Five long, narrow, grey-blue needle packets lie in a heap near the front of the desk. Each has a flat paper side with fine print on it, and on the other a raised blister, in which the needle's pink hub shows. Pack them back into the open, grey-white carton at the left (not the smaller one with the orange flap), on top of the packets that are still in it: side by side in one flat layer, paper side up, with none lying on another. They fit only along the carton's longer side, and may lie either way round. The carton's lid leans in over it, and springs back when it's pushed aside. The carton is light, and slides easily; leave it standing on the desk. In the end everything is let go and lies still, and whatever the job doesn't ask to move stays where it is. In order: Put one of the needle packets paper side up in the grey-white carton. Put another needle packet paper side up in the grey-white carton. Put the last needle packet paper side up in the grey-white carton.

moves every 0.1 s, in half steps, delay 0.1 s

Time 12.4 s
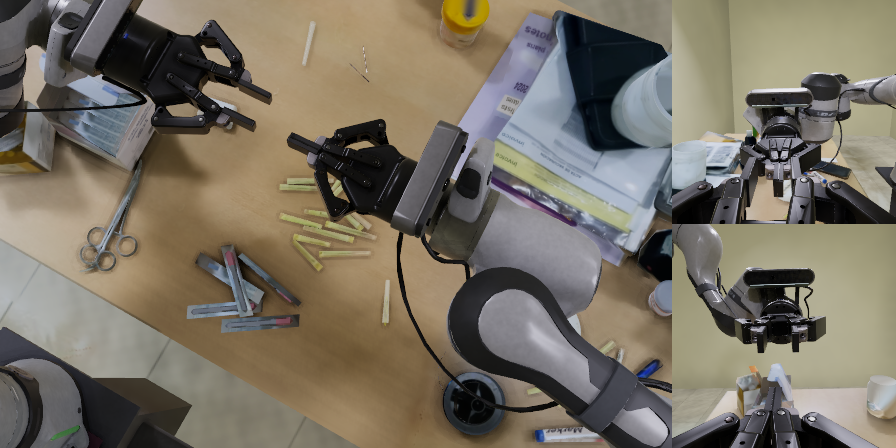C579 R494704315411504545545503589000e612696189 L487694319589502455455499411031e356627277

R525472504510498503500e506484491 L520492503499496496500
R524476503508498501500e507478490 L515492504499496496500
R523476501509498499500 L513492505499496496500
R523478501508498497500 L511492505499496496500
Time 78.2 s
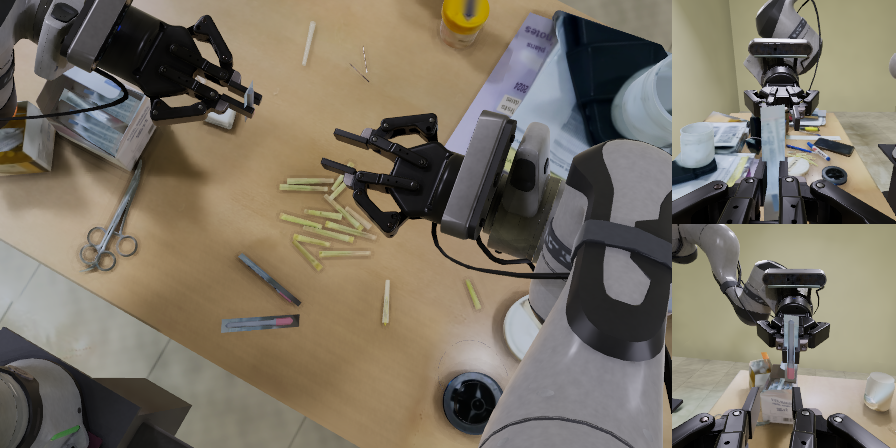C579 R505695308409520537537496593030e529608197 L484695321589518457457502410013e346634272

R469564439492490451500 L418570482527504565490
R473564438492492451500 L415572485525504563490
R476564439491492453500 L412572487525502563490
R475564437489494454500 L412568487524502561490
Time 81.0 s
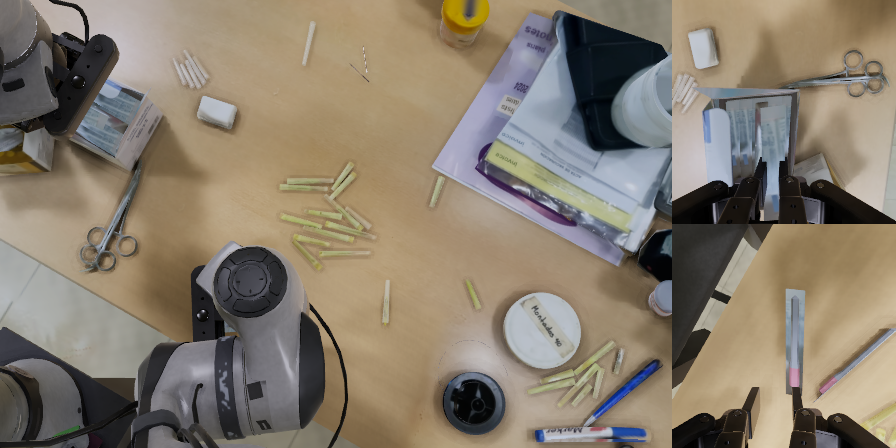C579 R489763265503600495492506600030e503612190 L421734336499600500453499412013e385602242

R480490524512502506500 L510514525
R479490522512502506500 L510514525
R481490521512502506500 L512514523
R484492516509502506500 L510514525
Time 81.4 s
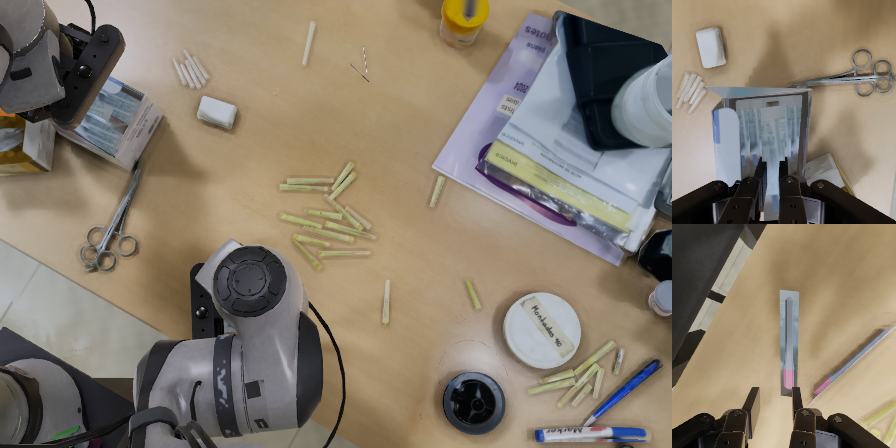C579 R489763267502600496492504600030e502612190 L422734339499600499453499412013e388602246

R489494508505500504500 L508512519
R492494503 L504512512
R494496499 L501510509
R496496498 L501510504
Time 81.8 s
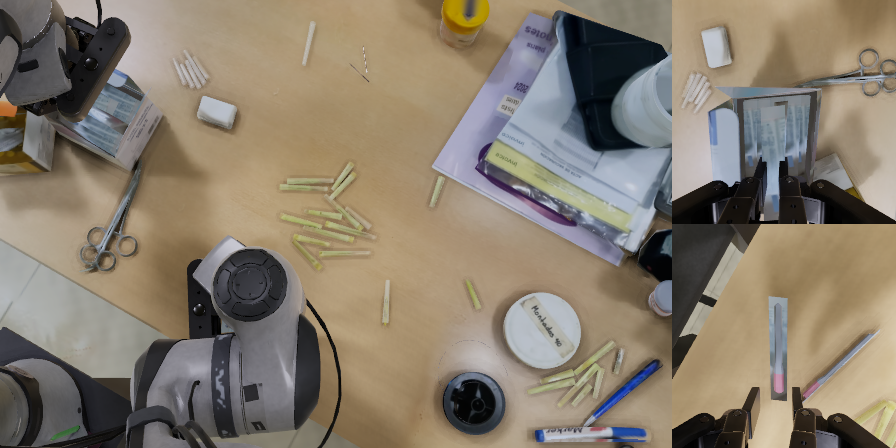C579 R487763269501600499493501600030e502612190 L423735341498600499453499412013e391602248

R498496497 L501510504
R500496497 L502510503
L501508502
L501506502
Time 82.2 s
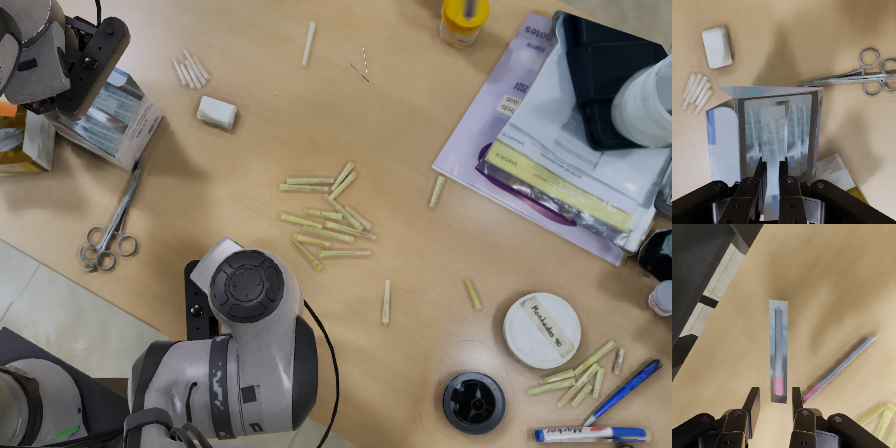C579 R487763269501600500492500600030e502612190 L423735341499600499452499412013e391602248

L501504502
hold
R502500496
R502500496
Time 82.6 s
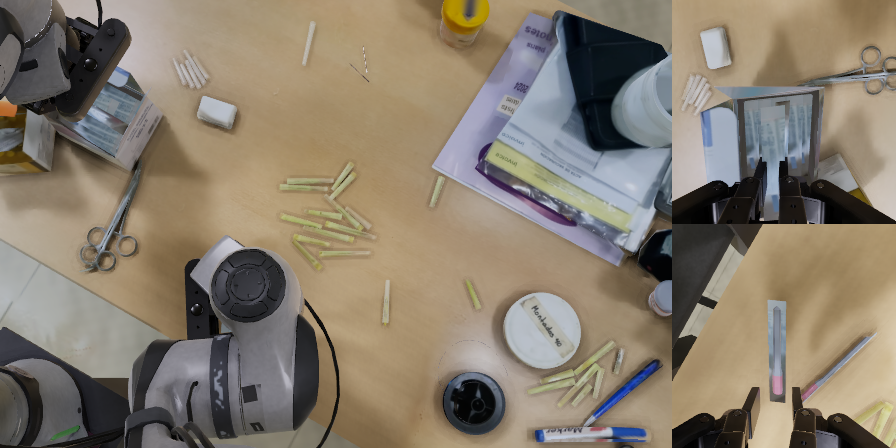C579 R487762269500600500493500600030e502612190 L424736341499600499451499413013e392602249

R501502494
R501502494
R502500496
hold
hold
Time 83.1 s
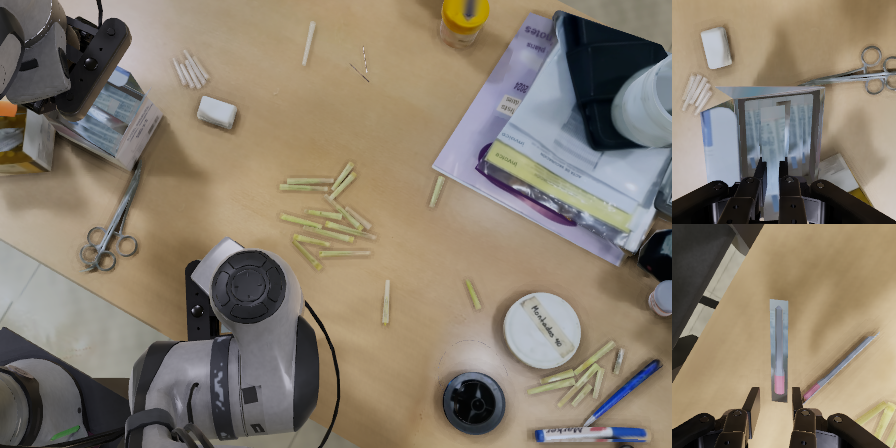C579 R487762269500600500493500600030e502612190 L424736342499600499451499413013e393602249

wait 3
R500524500 L504518509
R500548500 L507534520
R500558500 L508552529
R505562507 L504562534
R508554514 L500562527502502506490
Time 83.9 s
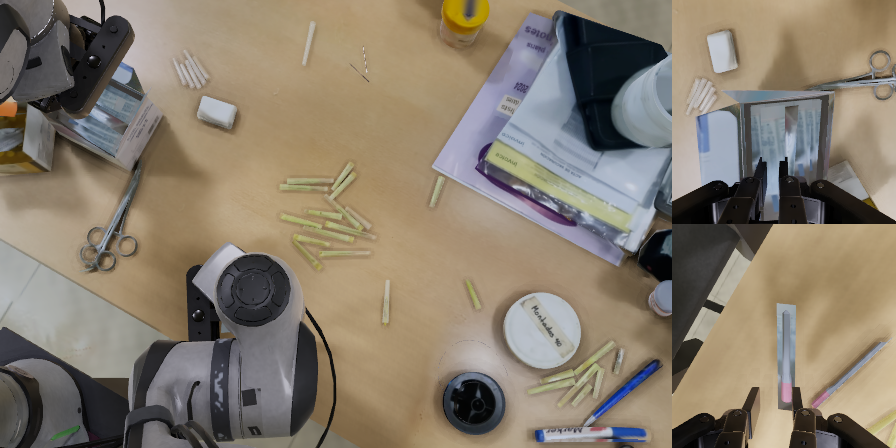C579 R486765266499600498493502600030e501613191 L425739343503600499452501412013e396602252

R504546519 L495560521502502506490
R501534522 L492556513500502507490
R499528523 L490552507499502506490
R499524523e469524512 L490536507
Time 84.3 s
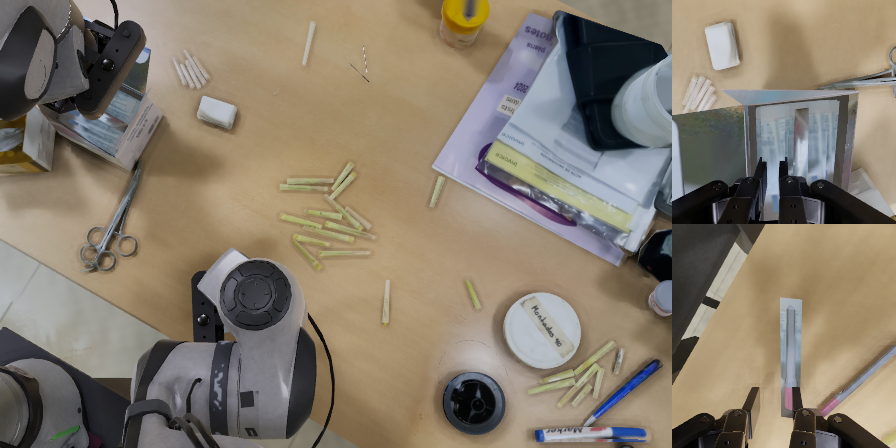C579 R487770266500600498492502600030e498615193 L426747345502600499452500412013e407603258

R499522523e469524512 L493522507
R500520520 L496512505
R500518520 L500506503
R500516517
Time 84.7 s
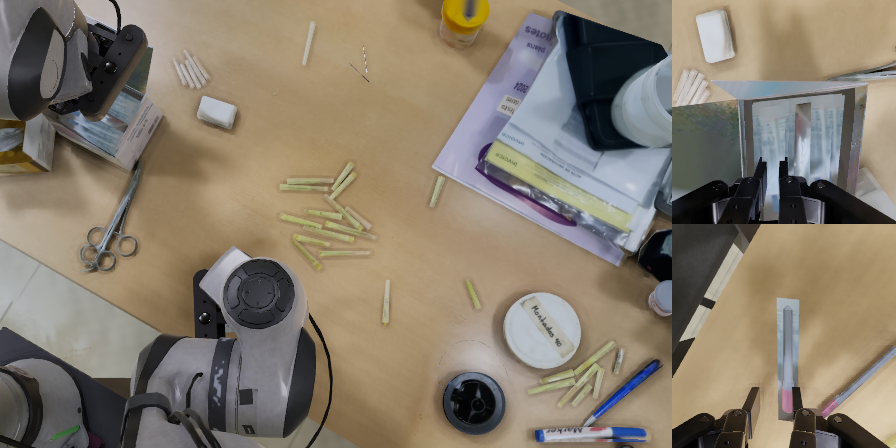C579 R487771266499600498493502600030e497616194 L425750346500600499452499413013e412604261

R500516517 L502504499
R502514516 L502508499
R501512512 L502510499
R500508507 L499512498
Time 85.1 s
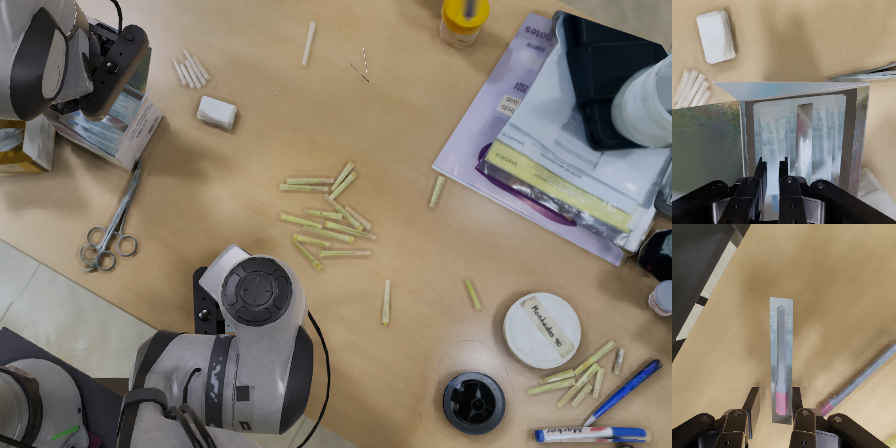C579 R487772268500600499493501600030e495618194 L426751346500600499451499413013e413605261

L497514500
L497512500
L496510501
L494508499
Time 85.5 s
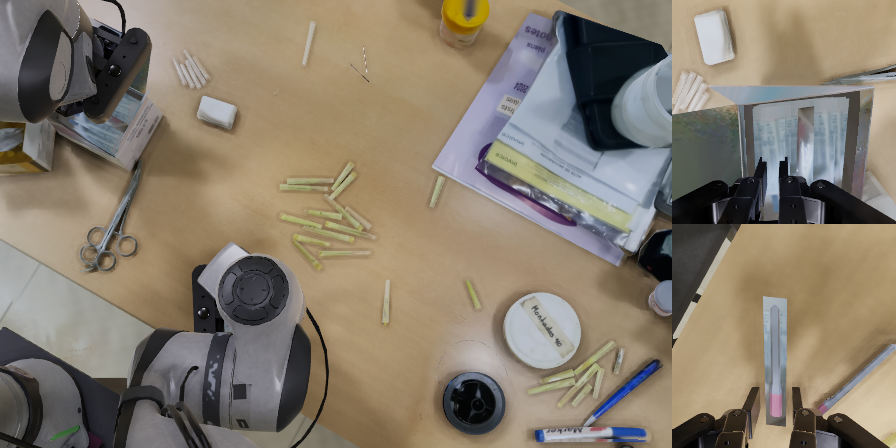C579 R487773269500600500492500600030e494619194 L426752346500600499451499413013e415605262

L496506501
L496502501
L496502501
L493502493
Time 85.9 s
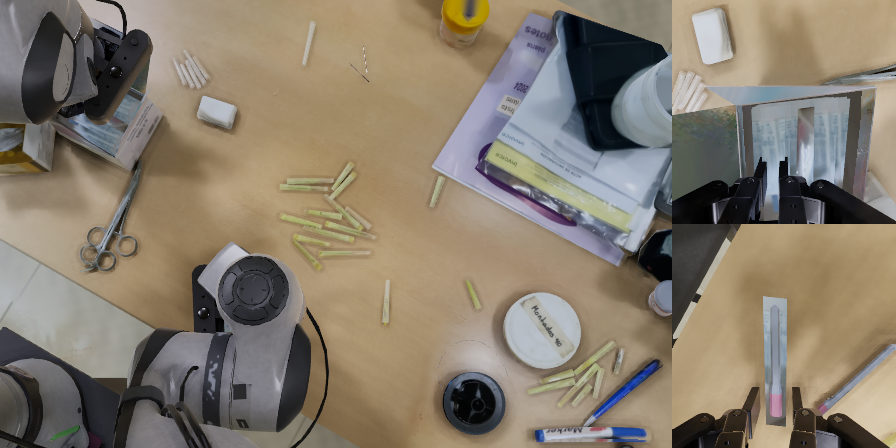C579 R487773269500600500492500600030e494619194 L426753346500600499451499413013e416605263

L490502485
L488500479
L486500473
L487498475
L492496479
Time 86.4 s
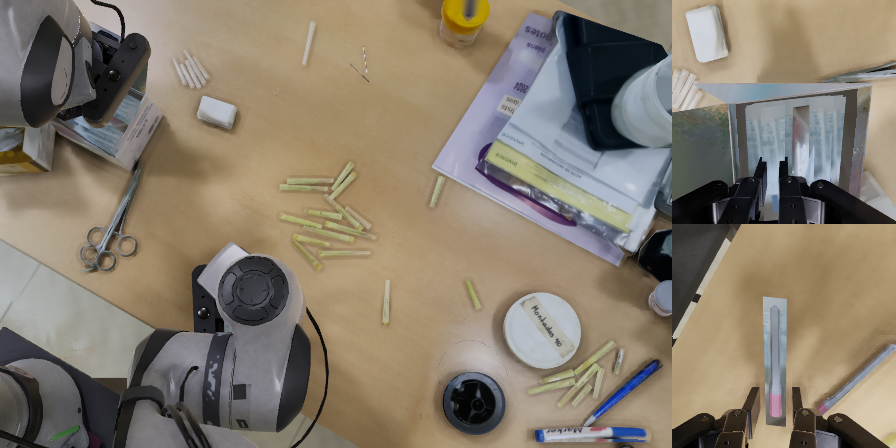C579 R487773269500600500492500600030e494619194 L425753345500600499451499413013e415605263

L492496479
L493496480
L494496482
L494496482
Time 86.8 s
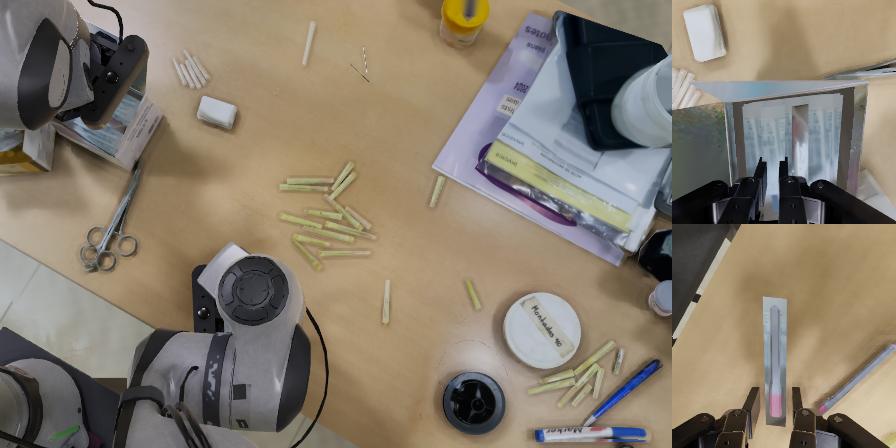C579 R487773269500600500492500600030e494619194 L424753345499600499450499413013e415605262

L499496488
L503496498
L509496509
Re494502495 L511496519
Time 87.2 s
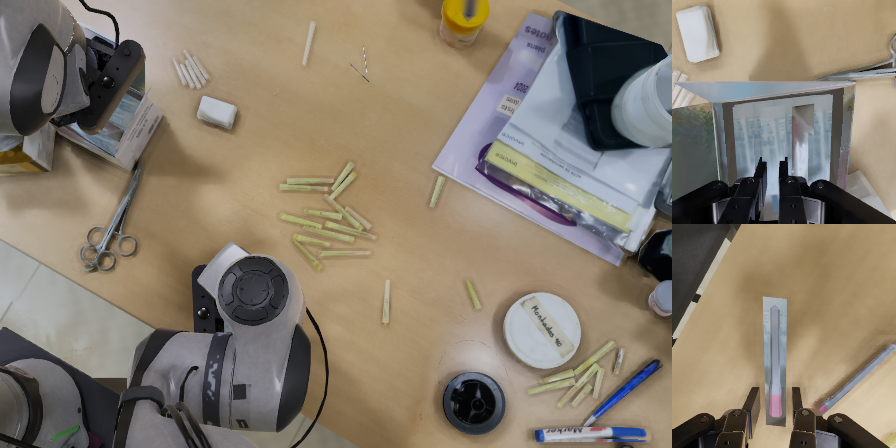C579 R487773269500600500492500600030e494619194 L423753343500600499451499413013e413605261

Re494502495 L513496525
L513496525
L511498522
L510502517
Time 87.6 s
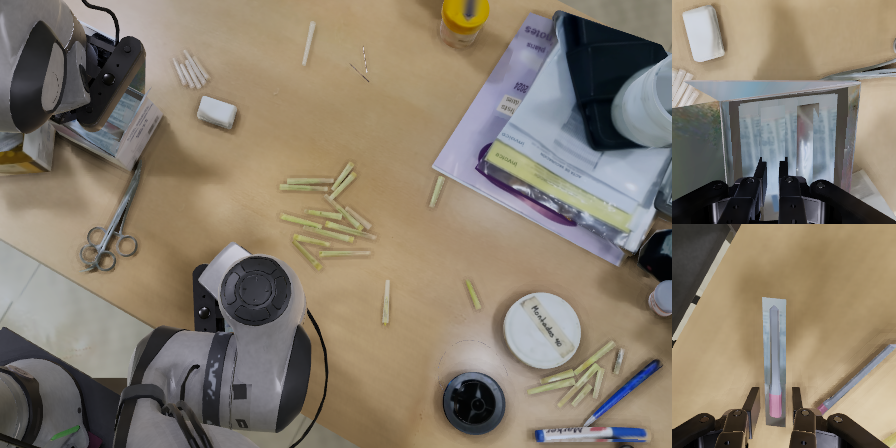C579 R487773269500600500493500600030e494619194 L424753345500600500451500413013e413604261

L508502514
L508502514
L508502514
L507504513
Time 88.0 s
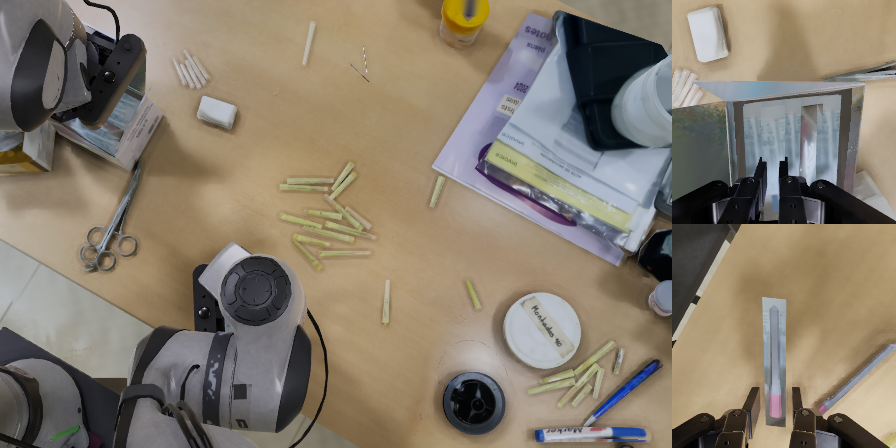C579 R487773269500600500493500600030e494619194 L425752345501600500452500412013e413605262

L501504509
L498504504
hold
hold
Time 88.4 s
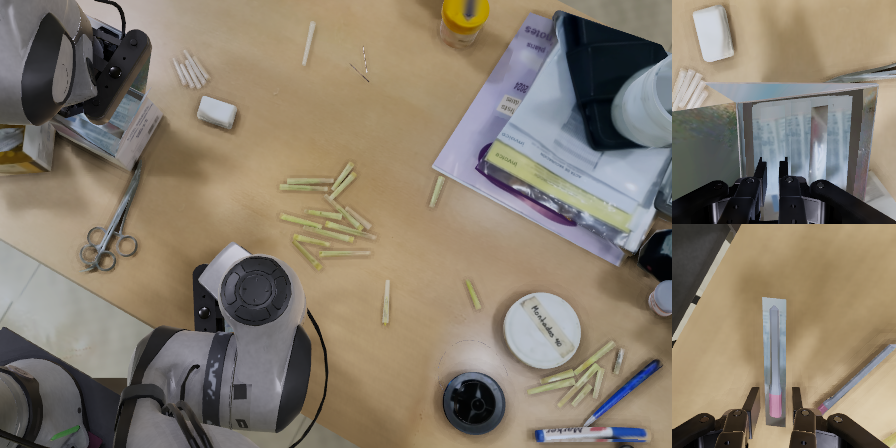C579 R487773269500600500493500600030e494619194 L425753347500600500451500413013e416605263

hold
hold
hold
L503498498
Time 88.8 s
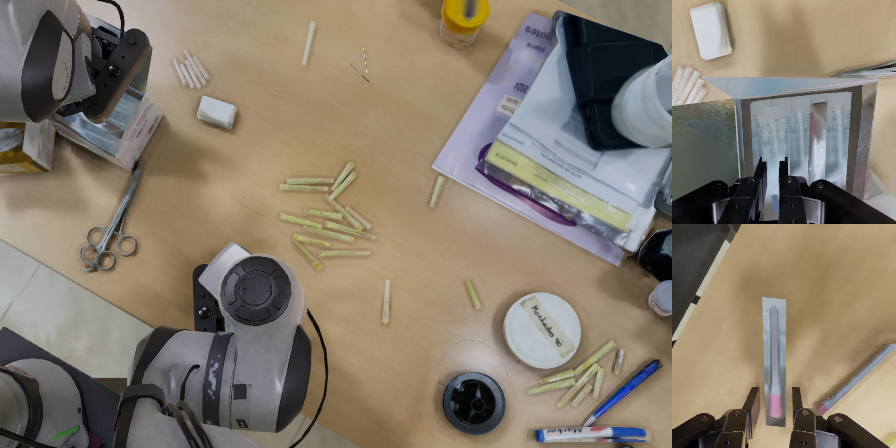C579 R487773269500600500493500600030e494619194 L425753347500600499451499413013e416606263

L503498498
L503498498
L503498498
R502502496 L503498498502500499514
R502502496 L503498498502500499505
R502502496500500497470 L503498498502500499505
R502502496500500497470 L503498498
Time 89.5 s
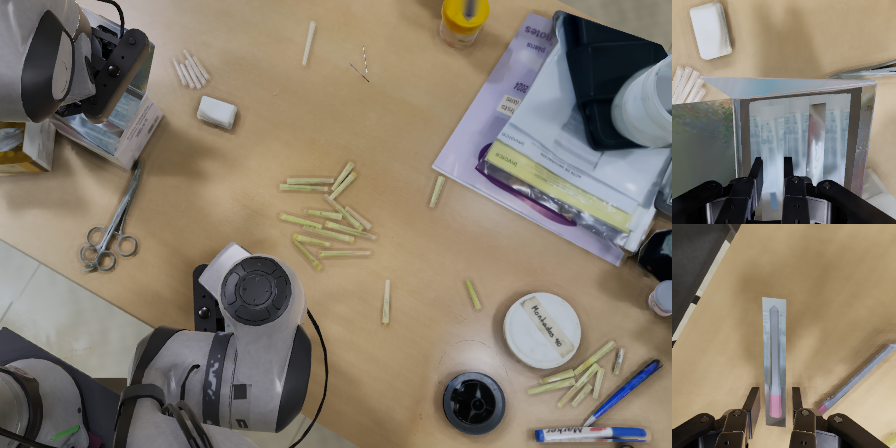C579 R487773269500600500493500600029e494619194 L425753347500600499451499413019e416606263

R502502496499500498473 L503498498
R504504495499500498483 L503498498
R505504497499500498488
R505504497499500498488
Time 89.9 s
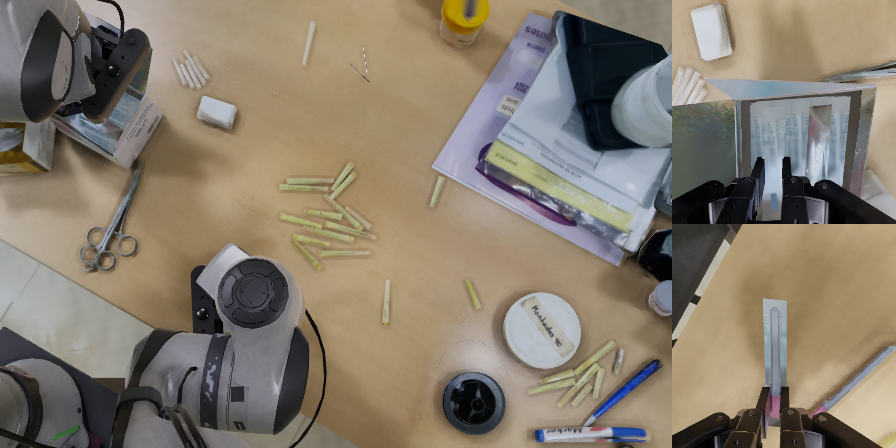C579 R486772269500600501492499600012e494619194 L425753347500600499451499413017e416605263

R505504497499500498488
R505504497
R505504497
R505504497
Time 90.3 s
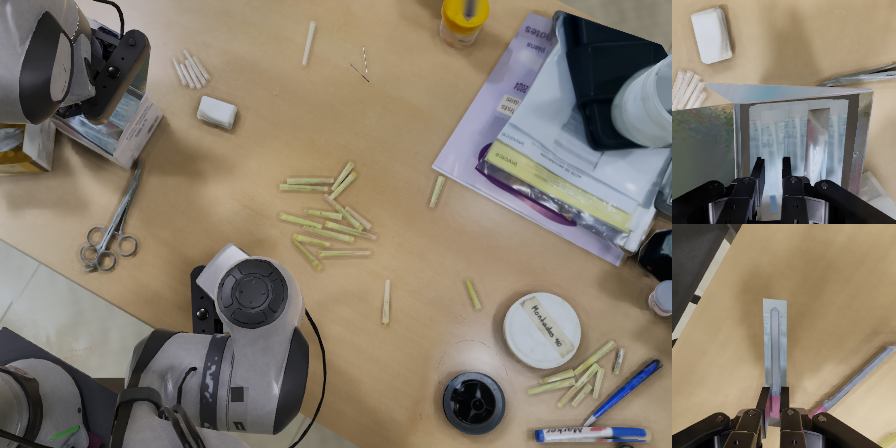C579 R486772269500600501492499600012e493619194 L425753346501600499451500413017e415605262

R505504497 L497502502
R505504497 L497484502
R505504497 L495468503
R505504497 L488470487
R505504497 L482476464
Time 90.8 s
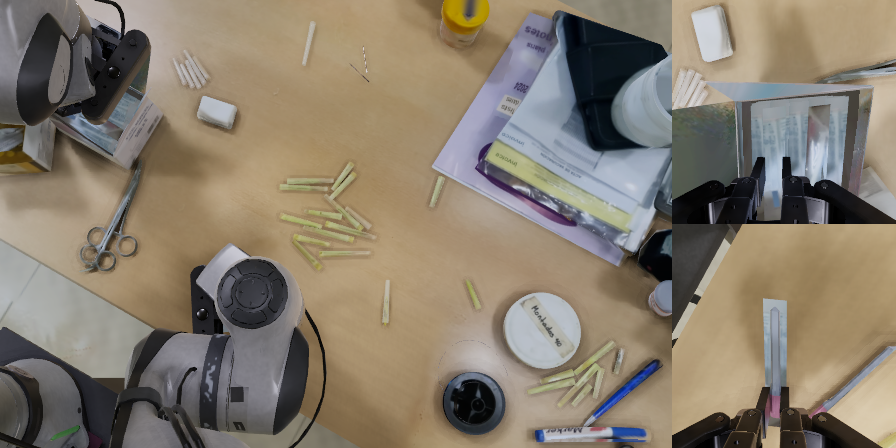C579 R486772269500600501492499600012e493619194 L425751347499600501450500413017e413605262

R505504497 L484486460498496497482
R505504497 L489492468497496495482
R505504497 L497494482498496497485
R505504497 L497496492497496500495
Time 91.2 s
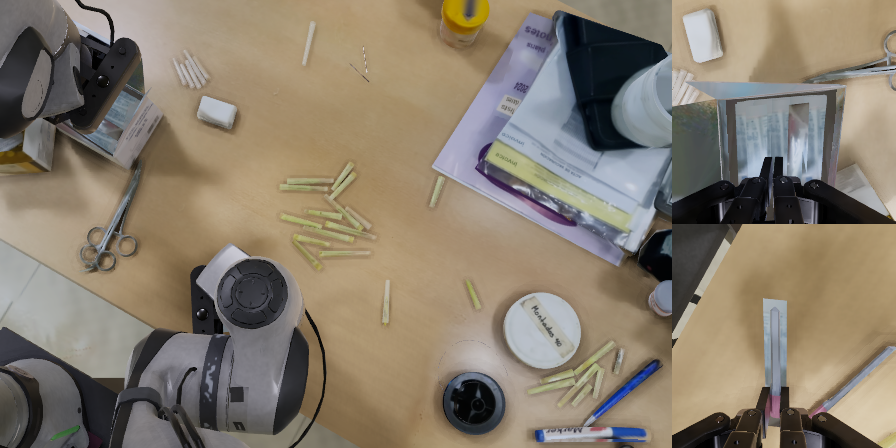C579 R486772269500600501492499600012e493619194 L423750343500600501450501413002e407603258

R505504497 L496498498
R505504497 L496498501
R505504497 L496498501
R505504497 L496498501
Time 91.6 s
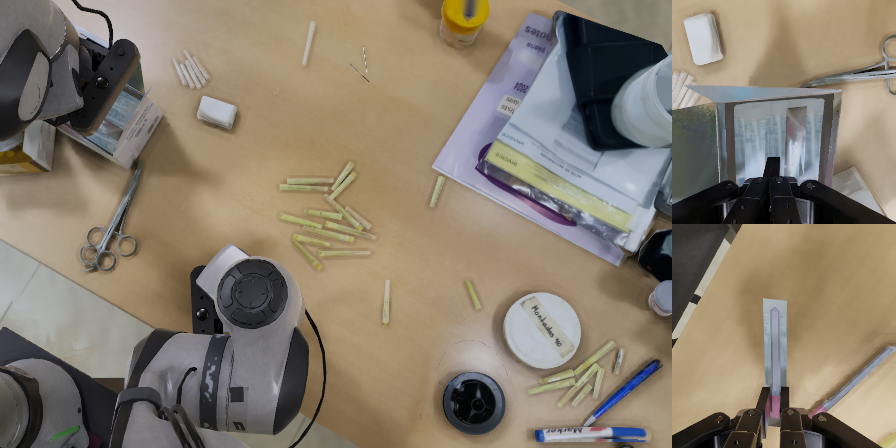C579 R486772269500600501492499600012e493619194 L423749342501600501451501413000e405603258

R505504497 L496498501
R505504497
R505504497
R505504497
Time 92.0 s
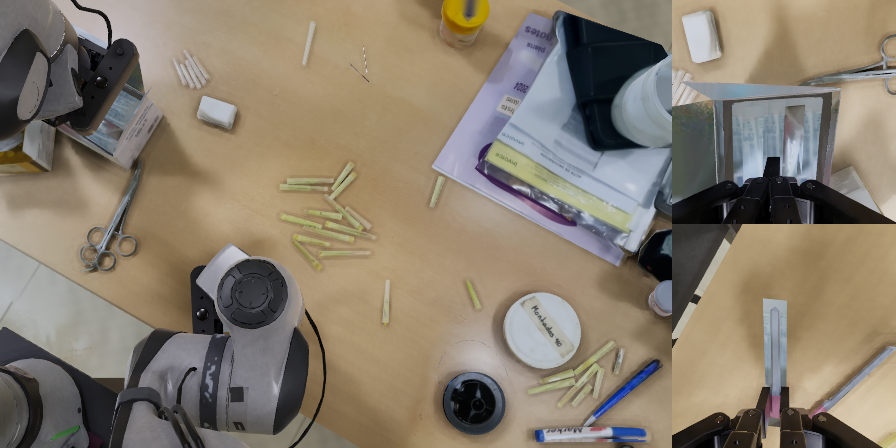C579 R486772269500600501492499600012e493619194 L423749342500600500452500412000e405603258

R505504497
R505504497 L501506502
R505504497 L500514500
R505504497 L500520500
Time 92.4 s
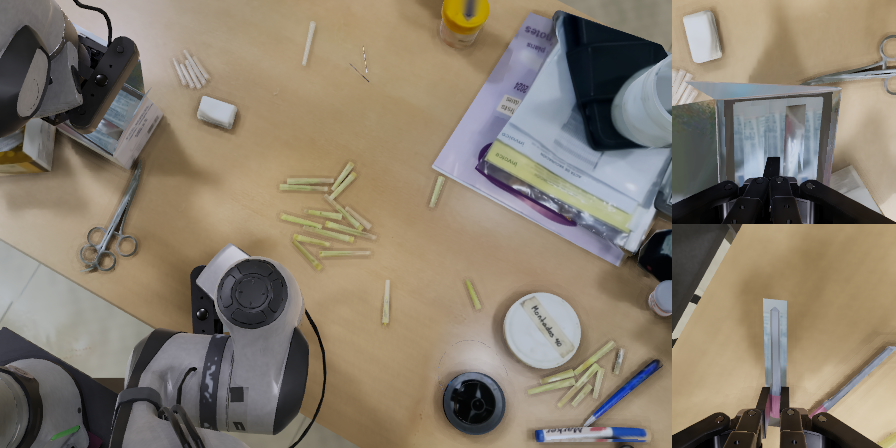C579 R486772269500600501492499600012e493619194 L423749342500600500451500413000e405603258

R505504497 L498522501
R505504497 L497524502
R505504497 L496524505
R505504497 L497522507
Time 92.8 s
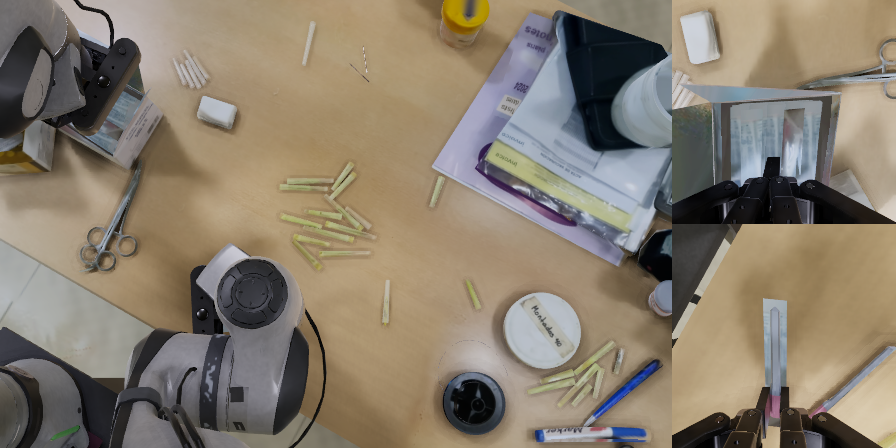C579 R486772269500600501492499600012e493619194 L423750341500600498453499412000e407603258

R505504497 L497518510
R505504497 L497516510504504499500
R505504497 L498514511504504499500
R505504497 L503512518506504501500
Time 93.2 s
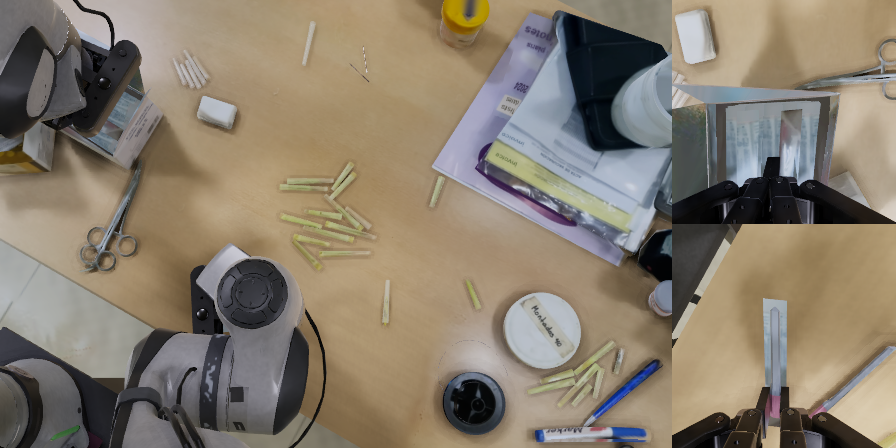C579 R486772269500600501492499600012e493619194 L423751341500600497453498412000e408603259

R505504497 L506512525506504501500
R505504497 L511512532506504501500
R505504497 L513514535506504501500
R505504497 L505514528504504502500
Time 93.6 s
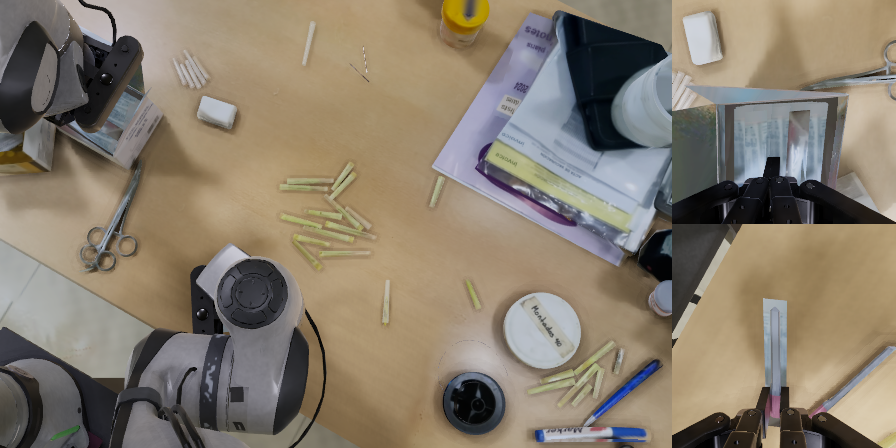C579 R486772269500600501492499600012e493619194 L424751343501600498453499412000e410604260

R505504497 L501516522
R505504497 L498516514
R505504497 L497514510
R505504497 L495512503
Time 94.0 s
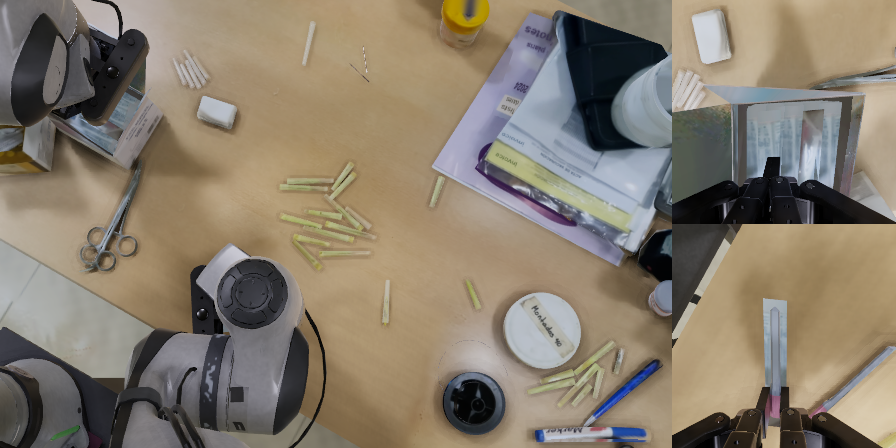C579 R486772269500600501492499600012e493619194 L425751345500600499453499412000e413604261

R505504497 L493512497
R505504497 L493480497
R505504497 L492450496
R505504497 L495448496
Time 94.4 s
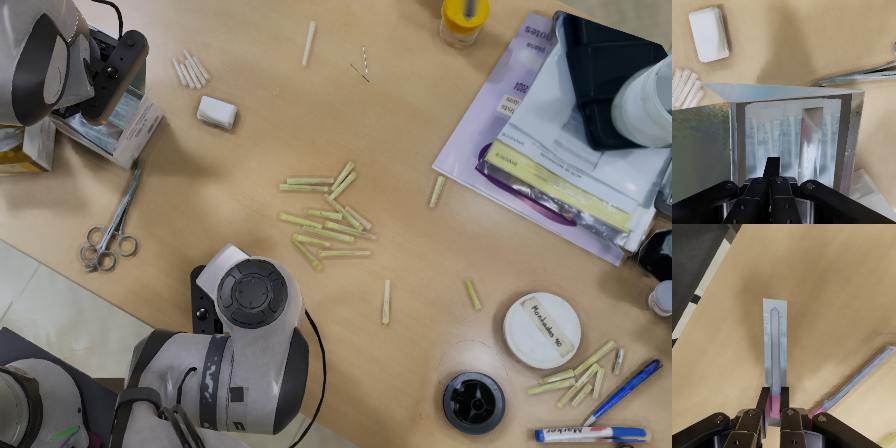C579 R486772269500600501492499600012e493619193 L424751346497600499451498413000e410604260

R505476497 L493430466501500494500
R505450497 L486422439501498492500
R505424504499502506490 L488418405500498490500
R499404508498506514490 L498414381502498486500e310512348
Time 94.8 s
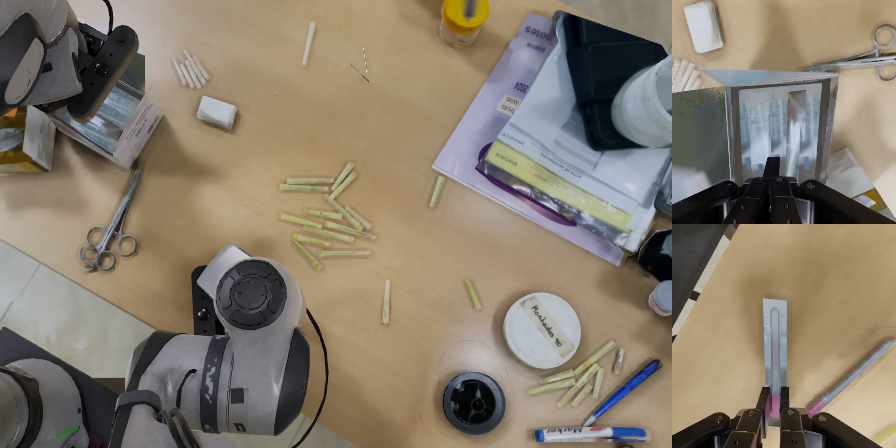C579 R488771270502600502492499600012e494618192 L420743343494600499451496413000e399603254

R495402513500508527490 L528422381503498483531e341522353
R498406514500510537490 L551430389503498483531
R500414514500510542490 L562444401502500486529
R502414523502510550490 L567452425494500477520
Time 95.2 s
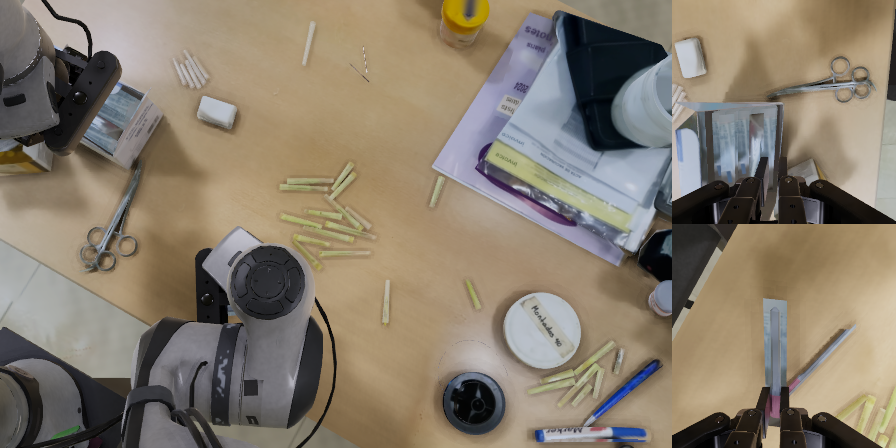C579 R488762274495600504495496600012e500613190 L423733329499600498451498413016e379604239

R501408532505512558490 L565458446487498468510
R496402540505512563490 L567458467480498455500
R495396545509510565490 L573456478476500449500
R492392550509510565490 L575452488474502447500
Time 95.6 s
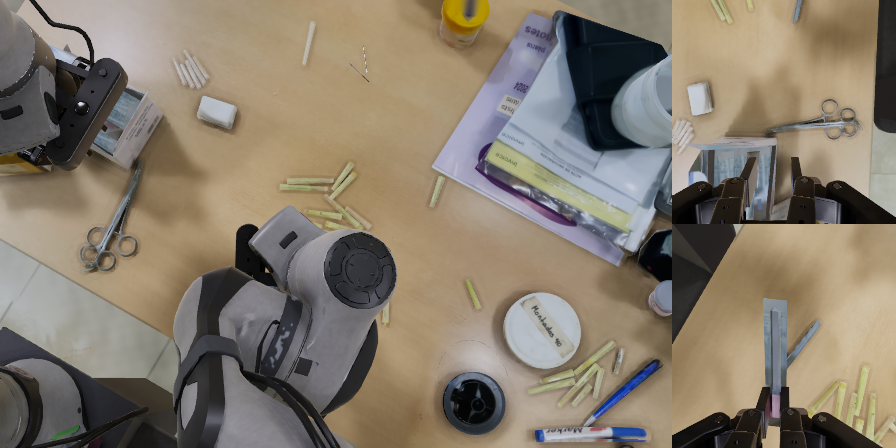C579 R491753279473596508504493600012e511609191 L432727322514599492453500412031e370607233

R491390556512510565490 L577450494473502445500
R490388559514510564490 L579448497473502445500
R494388561514510564490 L580448499476502446500
R500388562515510563490 L580446502476502446500
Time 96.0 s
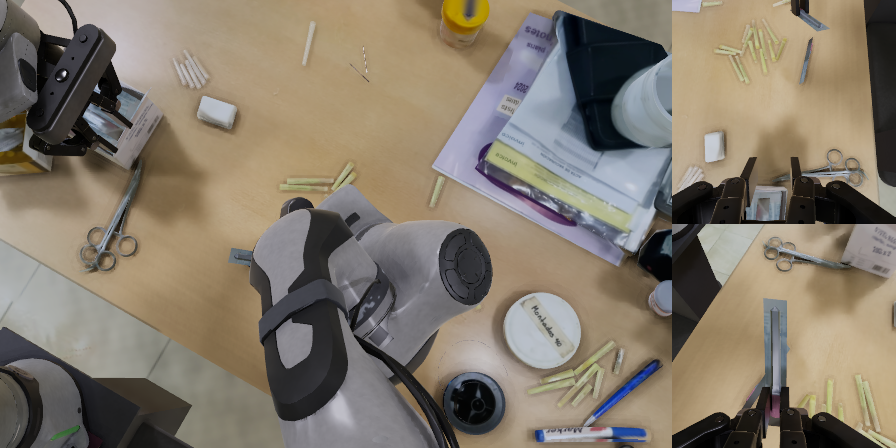C579 R491743286448584515513491599012e520607191 L442721321538590480454500411031e363610238

R504388564514510561490 L578444503476502446500
R507388564514510561490 L578444503475502444500
R509390565516510560490 L577444504475502444500
R512394565516510560490e503510525 L575442505475500444500
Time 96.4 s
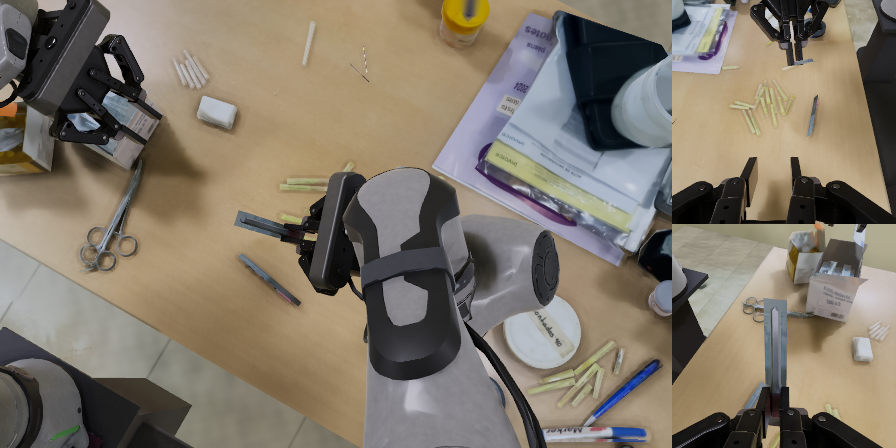C579 R492731294428565524523491597012e524607193 L453714321559575469455500411031e358614246

R515400566515510558490e493516535 L575442505475500444500
R517406564515510556490 L575440505475500444500
R517408564514510554490 L575438508475498441500
R517410562514510554490 L575438508475498441500
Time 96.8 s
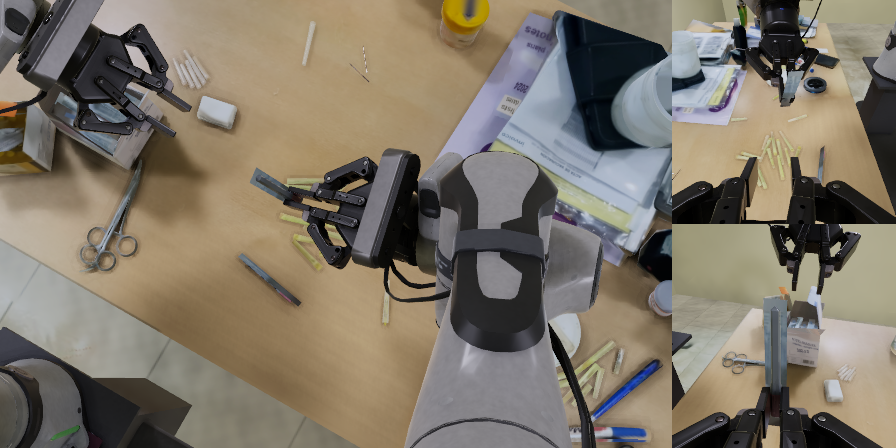C579 R493717304414538535535493594012e524609198 L464707321577550460455499411031e351622258

R519408560515510556490 L573436509475498441500
R520406559514510557490 L573436509474498440500
R519406558514508557490 L571436510472496441500e441622579
R515424541512504541490e497528544 L551450513480496455500
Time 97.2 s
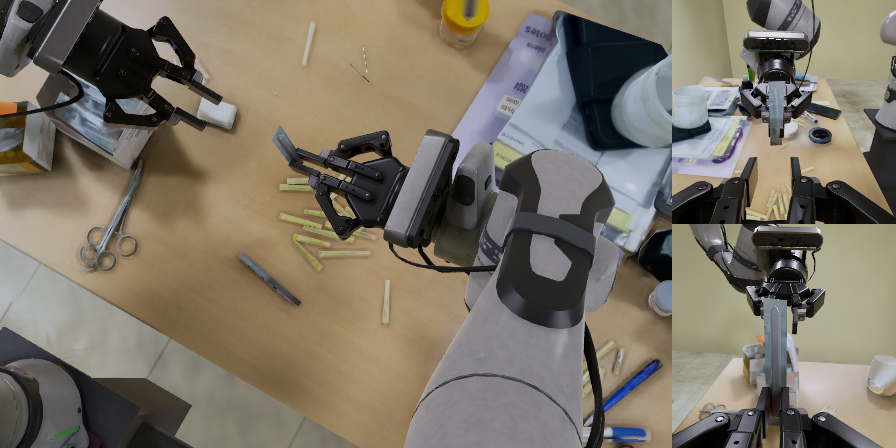C579 R495708312411516542542497590012e523612204 L473701321585528456454499411031e346631267

R510444525507500527490e495518528 L550454511482496458500
R504458512504496517490 L548458512485494462500
R502458503504494512490 L545464515487492468500
R504458502503494510490 L544476510492492479500
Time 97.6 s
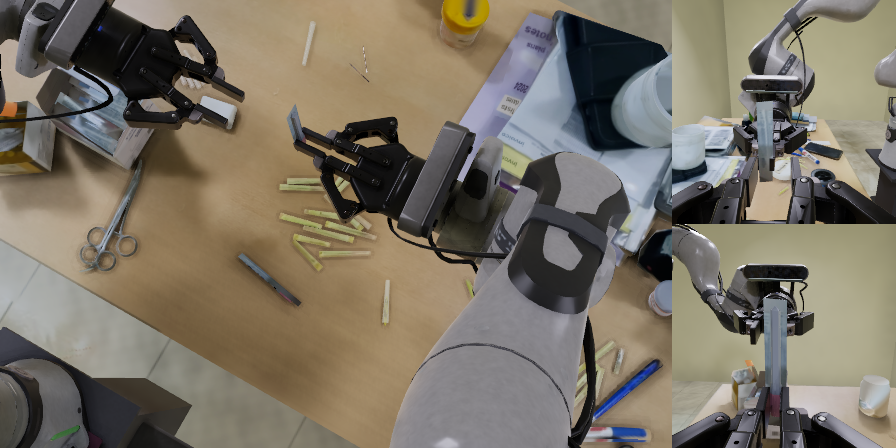C579 R496705316411505545545499589012e521616209 L480696320588508453453499412031e341642274

R504458499503496510490 L543484511497492485500
R507464500501496509490 L539490509500492493500
R506476498500498507490 L536494509501492494500
R503486498 L531498509502492496500
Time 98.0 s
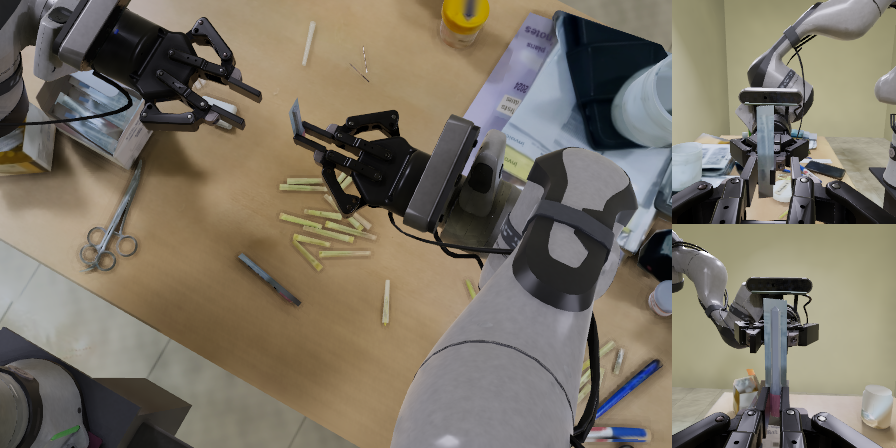C579 R497701316410502544544499590012e521616210 L484693319588500453453499412031e340647278

R502494496 L530498508502490496500
R499498496 L529498509502490499500
L529498506502490499500
R498500497 L525496507502492499500
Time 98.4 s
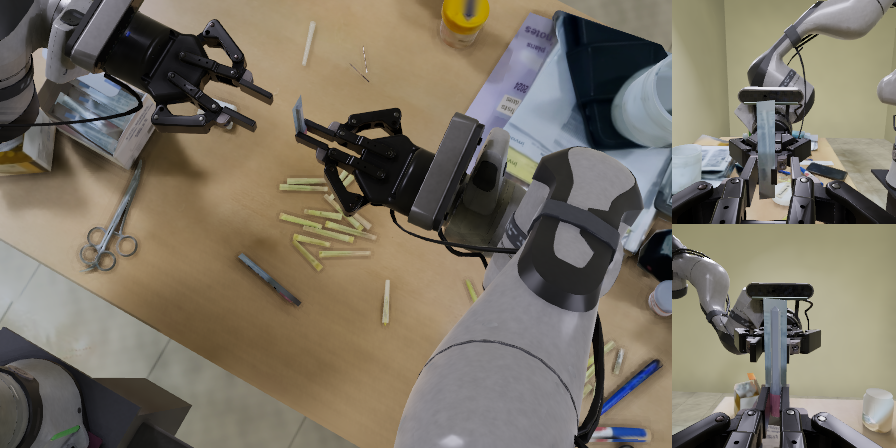C579 R497700316410500544544500590012e522616210 L487693318588500453453499412031e341648280

R498500497 L520496508503492498500
R498500497 L514496510503490498500e494512502
R499500496 L514496512503490498500
L511496512500490497500
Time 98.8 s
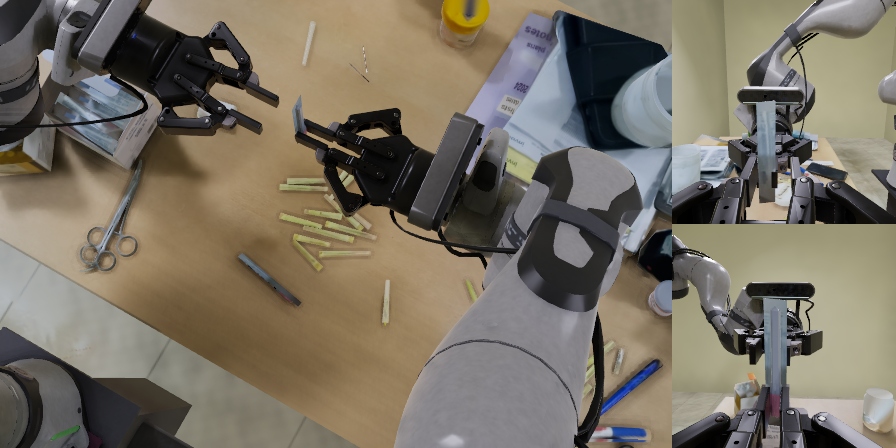C579 R497700316410500544544500590012e522616210 L489693318588500453453499412031e342648281

L510496510500492497500
L507496507500492497500
L505496504
L501498502
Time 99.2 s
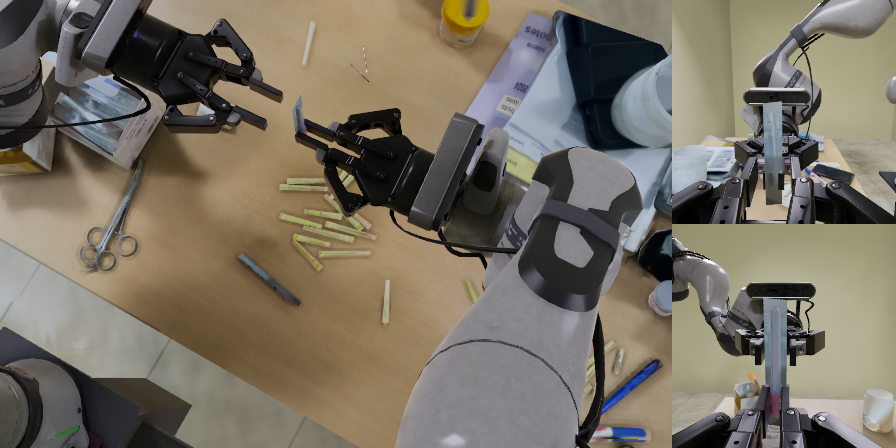C579 R497700316410500544544500590012e522616210 L490693319590500456456500410031e341649281

hold
L496500501
hold
hold
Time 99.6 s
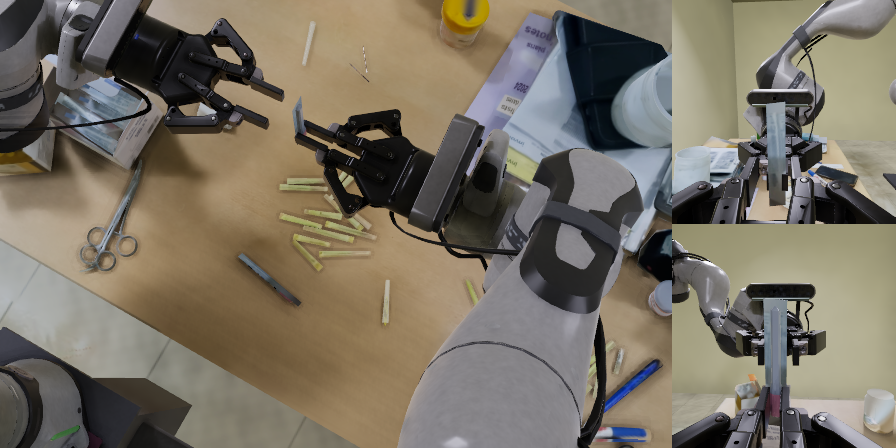C579 R497700316410500544544500590012e522616209 L490693319590499457457500410031e340650281

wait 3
L520502490501502502500
L538504480501502504500
L545504477
L544504479
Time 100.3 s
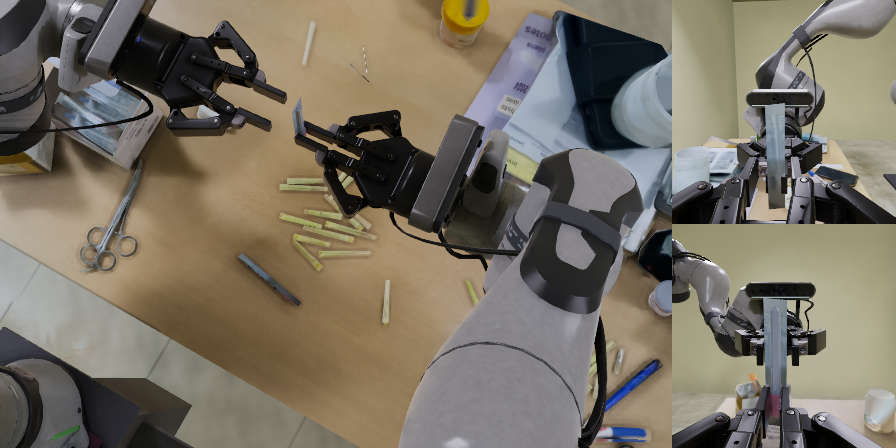C579 R497700316410500543543500590012e522616209 L492693318590500457457500410031e341650281

L538506485
L532506489
L521504495
L513502498
